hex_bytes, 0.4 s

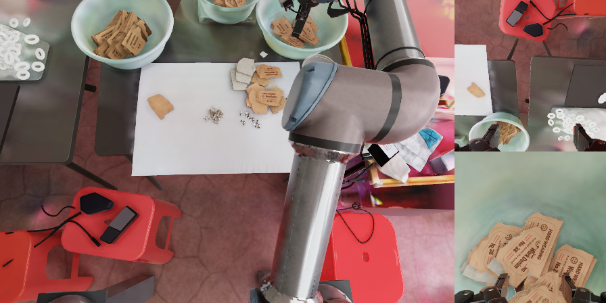R 269 730 700, 0 100 0, -30 0 -95, 67. L -423 350 182, -4 89 45, -100 -1 -6, 87. Camera 768, 4 95 32, 100 -4 0

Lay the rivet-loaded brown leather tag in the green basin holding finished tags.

8008056D18008008003DF80080080080080080000C
